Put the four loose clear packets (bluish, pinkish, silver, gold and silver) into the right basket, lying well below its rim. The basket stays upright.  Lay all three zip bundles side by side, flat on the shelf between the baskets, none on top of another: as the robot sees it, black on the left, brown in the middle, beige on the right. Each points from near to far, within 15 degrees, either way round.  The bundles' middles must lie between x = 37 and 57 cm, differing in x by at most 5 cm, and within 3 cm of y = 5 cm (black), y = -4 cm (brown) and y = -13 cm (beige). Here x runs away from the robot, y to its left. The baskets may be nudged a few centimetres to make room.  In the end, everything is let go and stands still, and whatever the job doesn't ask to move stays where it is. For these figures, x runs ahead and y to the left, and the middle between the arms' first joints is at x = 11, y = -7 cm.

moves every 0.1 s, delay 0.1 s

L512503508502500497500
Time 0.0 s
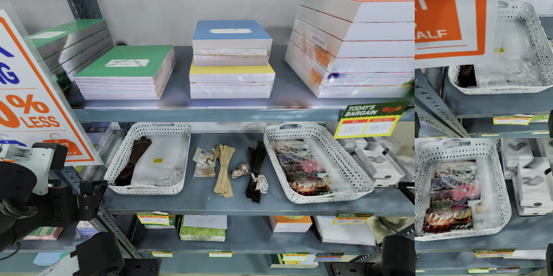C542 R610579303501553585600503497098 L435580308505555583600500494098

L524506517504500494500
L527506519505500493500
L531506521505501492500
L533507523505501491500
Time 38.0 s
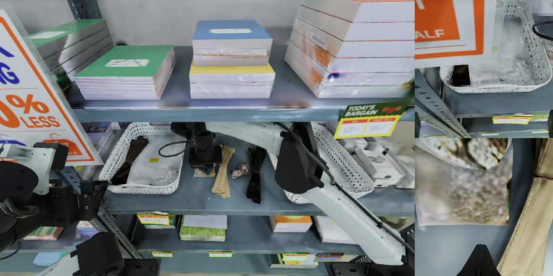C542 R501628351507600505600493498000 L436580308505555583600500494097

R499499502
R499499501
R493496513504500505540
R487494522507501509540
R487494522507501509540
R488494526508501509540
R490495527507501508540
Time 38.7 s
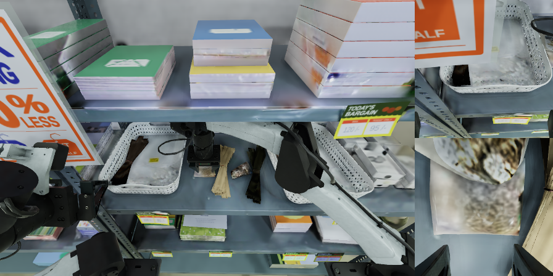C542 R498628354502600508600498497058 L436580308505555583600500494097

R491495523507500507523
R492495522507500506508
R492497521506500506500
R493498519506500505500
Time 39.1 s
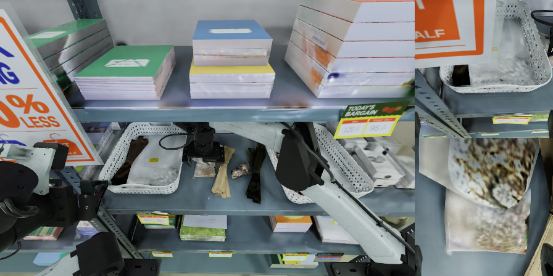C542 R497628359497599512600504495090 L436580308505555583600500494097

R495498519505500504500
R497501515504500503500
R499504512503500501500
R501506509
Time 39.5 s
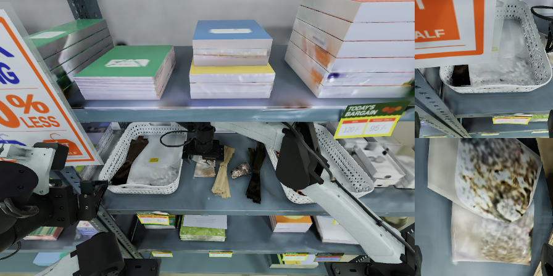C542 R496628362495599514600506494090 L436580308505555583600500494097

R502507507501499499500
R502506507
R501501508
R500499508
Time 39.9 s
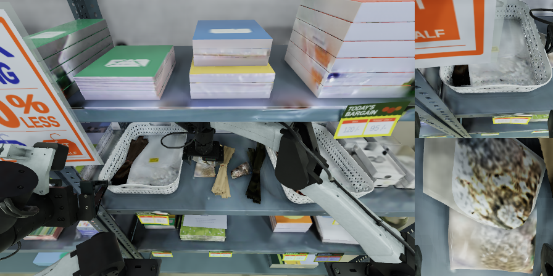C542 R496630362495599514600506494090 L436580308505555583600500494097

R501498507
R500498506
R500498506
R501498505
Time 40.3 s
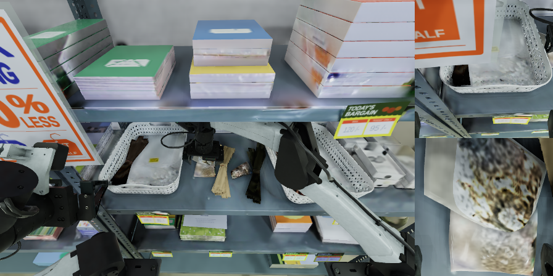C542 R496630363494599515600506494090 L436580308505555583600500494097

R501499504
R501500503
hold
hold
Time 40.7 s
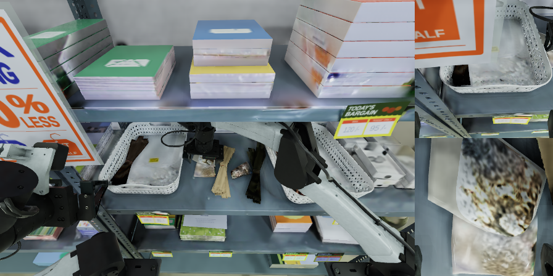C542 R496629364494599515600507495090 L436580308505555583600500494097

hold
R501503500
R502506499500501498500
R502508499
R502511498499500498500
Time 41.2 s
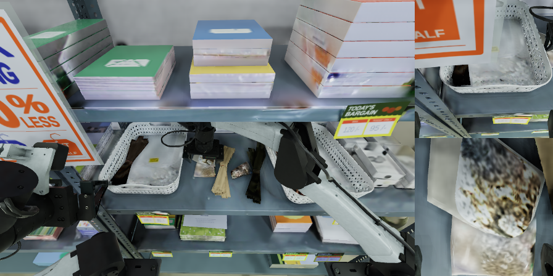C542 R496629364494599516600506495090 L436580308505555583600500494097

R502513497498500498500
R502513497498500498500
R503515497498500497500
R502515497498500498500
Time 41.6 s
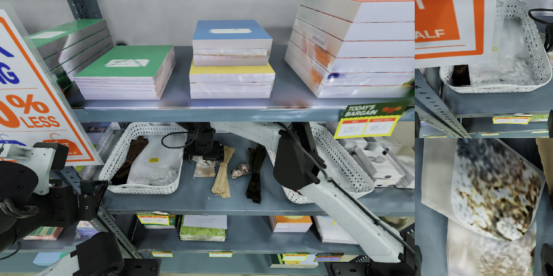C542 R497631364496599515600505495090 L436580308505555583600500494097

R502514497498500498500
R502513497
R503514497498500498500
R503515496497500497500
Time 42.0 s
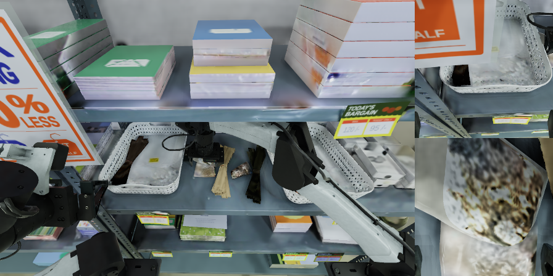C542 R497634363497599514600503495090 L436580308505555583600500494097

R501513497
R501512498
R502511497498500498500
R503514497498500498500
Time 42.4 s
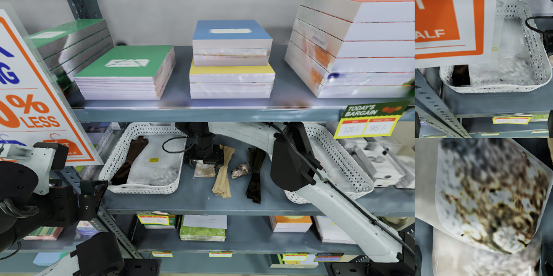C542 R497636363498599513600502495090 L436580308505555583600500494097

R500500500500500500500
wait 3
R500500500500500500494
R500501500500500500494
R500501500500500500488
R500500500500500500488
R500501500500500500488
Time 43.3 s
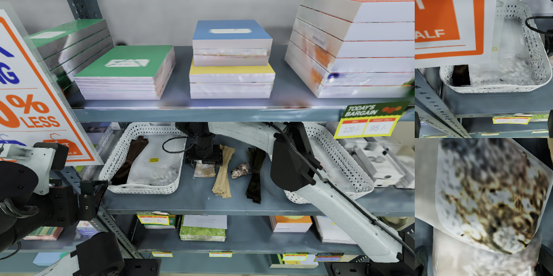C542 R497636363498599513600502495078 L436580308505555583600500494097

R500501500500500500488
R500501500500500500488
R500500500500500500488
R500500500500500500494
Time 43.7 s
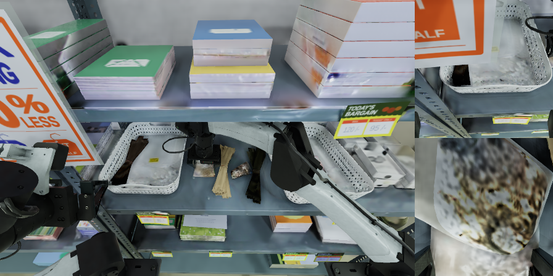C542 R497636363498599513600502495070 L436580308505555583600500494097

R500501500500500500494
R499498493499500500494
R498495487498500499504
R498492481
R499490478497501499500
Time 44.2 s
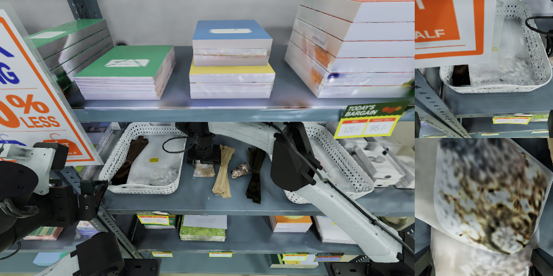C542 R497636363498599513600502495070 L436580308505555583600500494097

R498489476497501498500
R496482474496501499500
R495476472496501499500
R497476477497501499500
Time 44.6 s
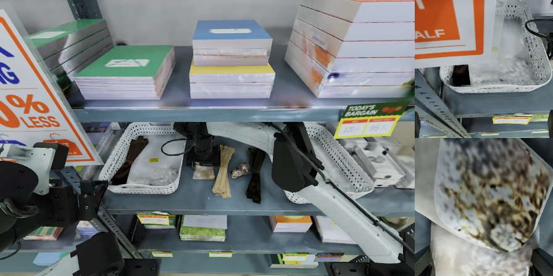C542 R497635360500599512600501495070 L436580308505555583600500494097

R497477483
R498480488
R499482491499502501500
R498482492499502502500
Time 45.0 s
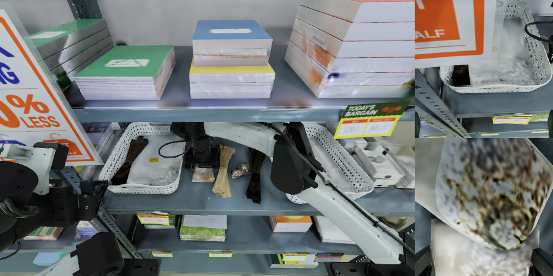C542 R497634357502599510600499496070 L436580308505555583600500494097

R497482493499502502500
R496484494499502502500
R496486495
R498495494
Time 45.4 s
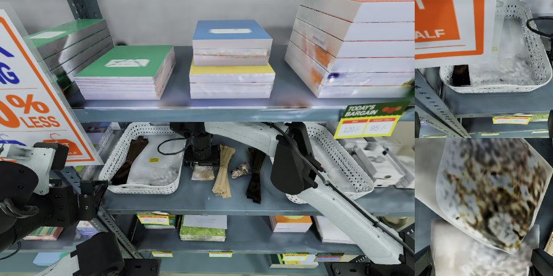C542 R496630356501599511600500495070 L436580308505555583600500494097

R501502495
R501502497
hold
hold
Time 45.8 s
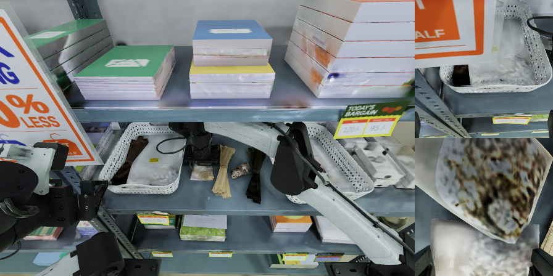C542 R496629355501600509600500494070 L436580308505555583600500494097

hold
R500497495495498504500
R498492490489497508500
R496488489487496511500
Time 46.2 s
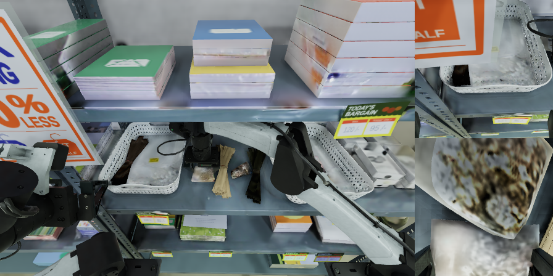C542 R497631353502600506600499494070 L436580308505555583600500494097

R493481491486496514500
R497481491486496513500
R499484488485495512500
R499486490489495509500
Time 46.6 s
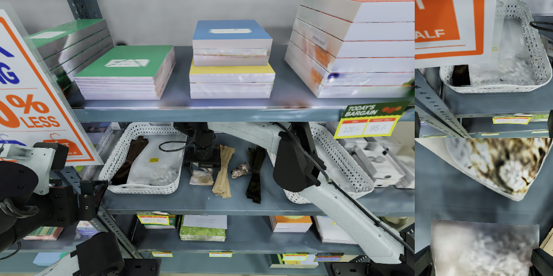C542 R495630349492599491600508495070 L436580308505555583600500494097

R499488489490495508500
R499489490490496507500
R501490490490496507500
R502490494492497506500
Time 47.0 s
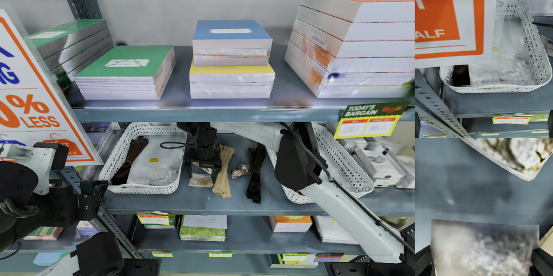C542 R495629345487597480599513496070 L436580308505555583600500494097

R502494496494497505500
R502497496494497503500
R503499496494497503500
R502499498495497503500
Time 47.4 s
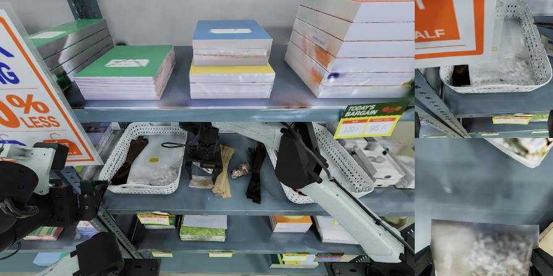C542 R495628343484595474599515496070 L436580308505555583600500494097

R502500501497498502500
R502501502498498502500
R501501502
R501501503
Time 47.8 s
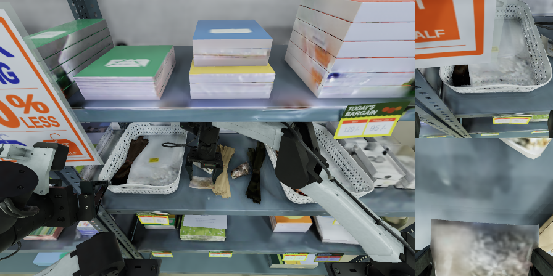C542 R495628342484595472599516496070 L436580308505555583600500494097

R501501503
R501501503
R501502502
hold
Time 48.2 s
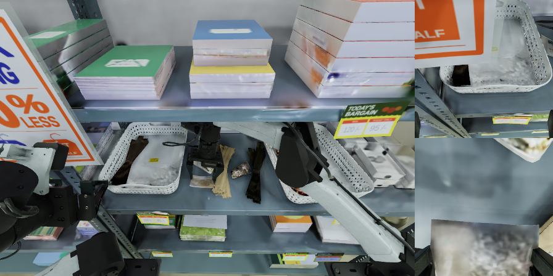C542 R495628343483594471598517497070 L436580308505555583600500494097

R499502499
R499502499
hold
R500502500
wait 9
R500502500
hold
hold
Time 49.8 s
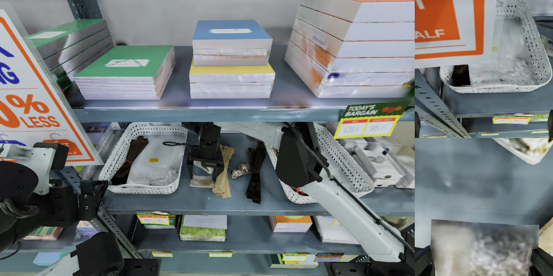C542 R495628343482594471598518497070 L436580308505555583600500494097

hold
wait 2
R502497504506501495500
R505494507513501491500
R509496511518502486500
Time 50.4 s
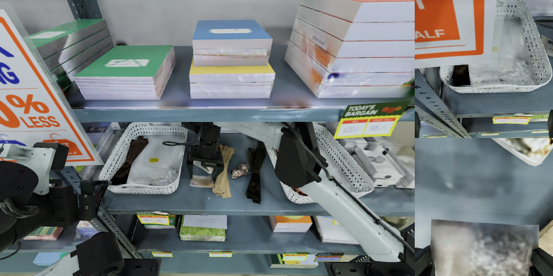C542 R495628344482594472598518498070 L436580308505555583600500494097

R512498509521502483500
R511494511523503483500
R512491514524503483500
R513487517526504484500
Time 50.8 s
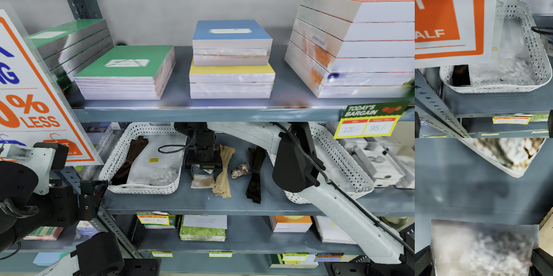C542 R497629345496599487600504500070 L436580308505555583600500494097

R513484519527504484500
R512481520528503485500
R511478520529502486500
R511475521529502486500
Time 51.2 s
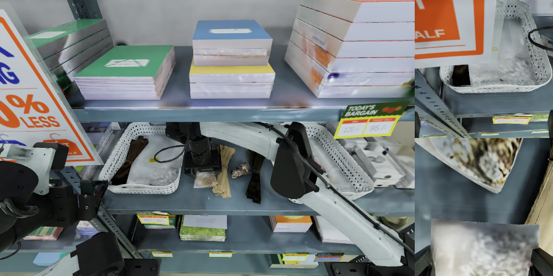C542 R499629348511599508599489500070 L436580308505555583600500494097

R511473521530502487500
R510469522530502488500
R510468522531501488500
R509466520531501488500
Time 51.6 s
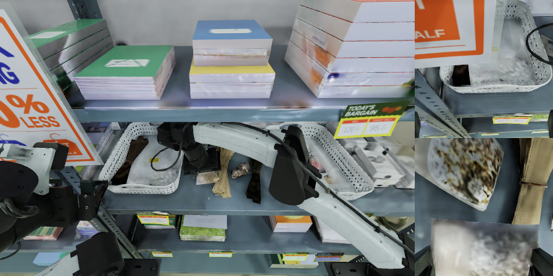C542 R500625351522593529597477497070 L436580308505555583600500494097

R509465519531500488500
R506464514532501489500
R505465510533502490500
R503464502533502492500
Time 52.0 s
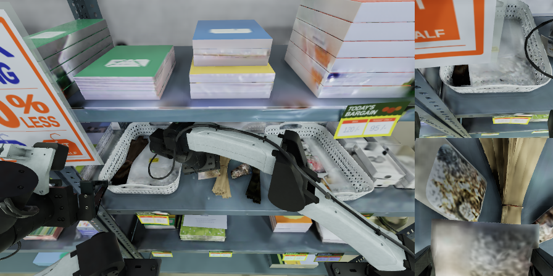C542 R501621354531581550594468493070 L436580308505555583600500494097

R502464495533501494500
R503464490531500498500
R502458489530498504500
R503454493527497510500
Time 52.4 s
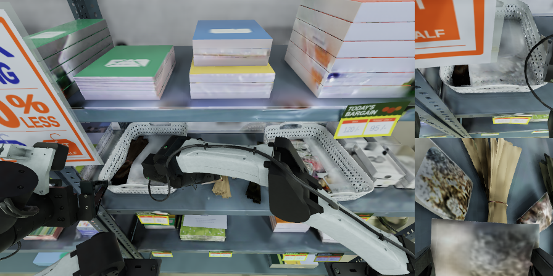C542 R503621348540565564589456488070 L436580308505555583600500494097

R503454497524495513500
R508458504521495514500
R511463508520495515500
R514464510518495515500
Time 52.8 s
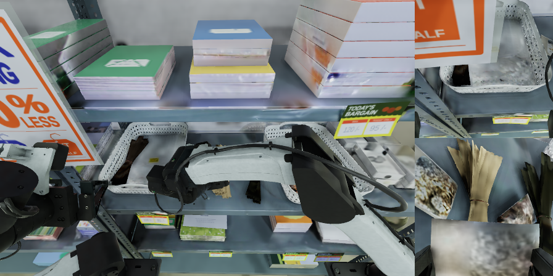C542 R507617344535558574591461487070 L436580308505555583600500494097

R516464512517494515500
R520461515517494515500
R525460518517494514500
R529458523518495514500
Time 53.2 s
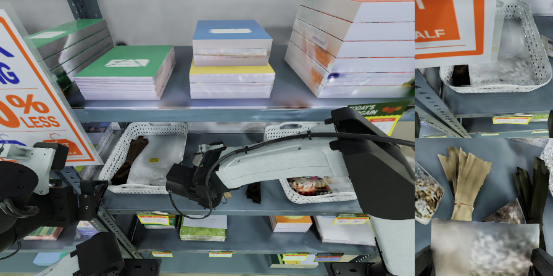C542 R516614343525556579595469491070 L436580308505555583600500494097

R531457524519496513500
R519461520517497511500
R520460520517498511500
R524460520517499510500
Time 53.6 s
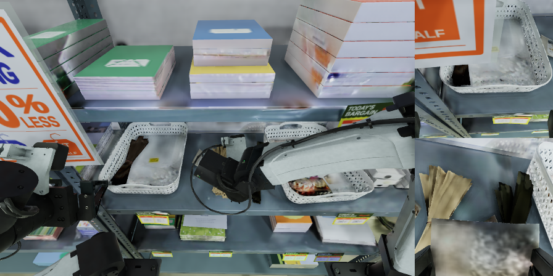C542 R526610348517552584597476495070 L436580308505555583600500494097

R527464517516501508500
R530460520517502509500
R530460520518501509500
R533463518516502508500
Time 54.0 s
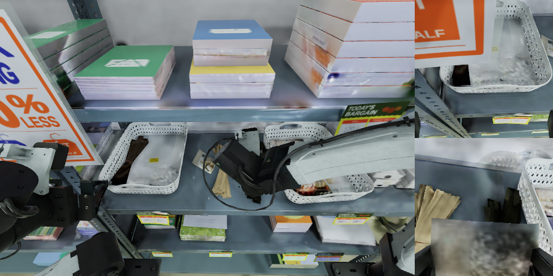C542 R534606352514546588598480495070 L436580308505555583600500494097

R535462519516503508500
R534462519515502508500
R539466517514502507500
R542469516513502507500
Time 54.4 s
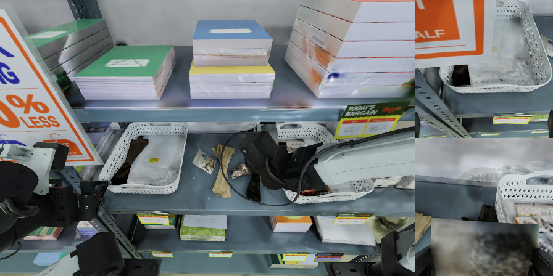C542 R546601356515540590598481492070 L436580308505555583600500494097

R541472515512502507500
R541475514511501507500
R527476510510500507500
R527480507508499507500
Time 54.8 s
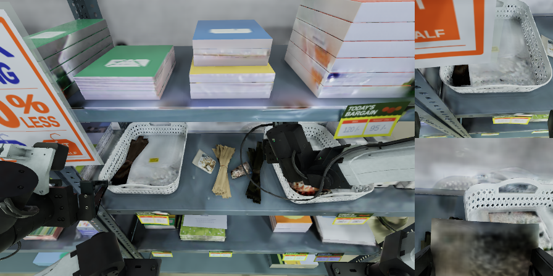C542 R560599361519537591597481488070 L436580308505555583600500494097

R530483506506498506500
R540488506504498506500
R529485504506498506500
R521494498502495506500
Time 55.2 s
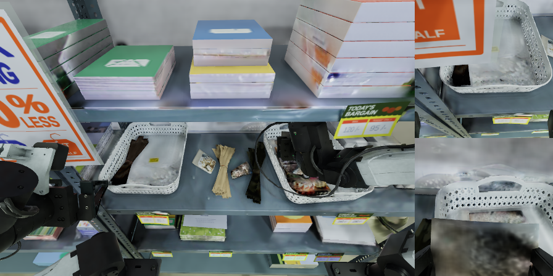C542 R572600363519540590598482487070 L436580308505555583600500494097

R517502494499494506500
R522508492496495505500
R522509491496496504500
R514509489494495504500
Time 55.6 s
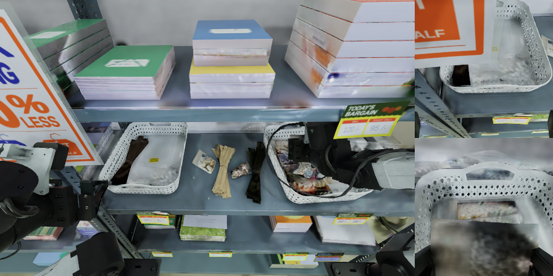C542 R579604362515547587598485491070 L436580308505555583600500494097

R509507488494494504500
R506505488495495504500
R505503489496496503500
R504501491498497503500
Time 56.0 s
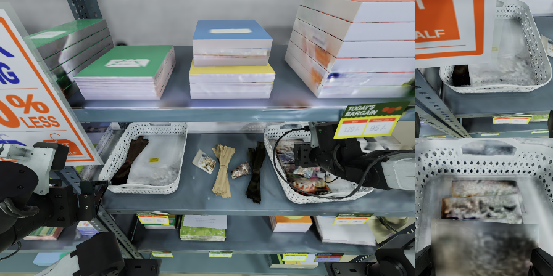C542 R582609359510557581599487497070 L436580308505555583600500494097

R505499493499498503500
R506496495500499503500
R508493496501499504500
R508490497501500504500
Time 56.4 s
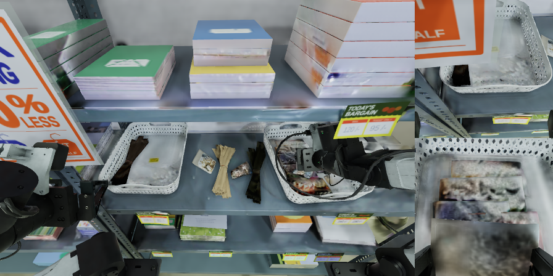C542 R584613356508564576599488500070 L436580308505555583600500494097

R506487499503500504500
R502485502505499503500
R500482505507499502500
R500480507509500502500
